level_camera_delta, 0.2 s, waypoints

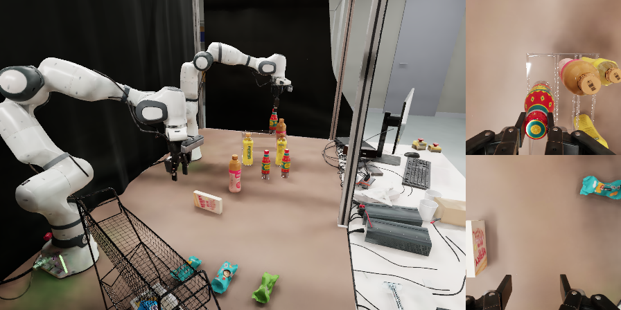R -217 534 1049, -1 100 0, -51 -1 -86, 60. L 283 470 1898, -3 100 0, -2 0 -100, 27. Camera 805, 0 39 92, 100 0 0

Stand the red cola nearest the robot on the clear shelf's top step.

R500500500500500500501 L500509499500499496479
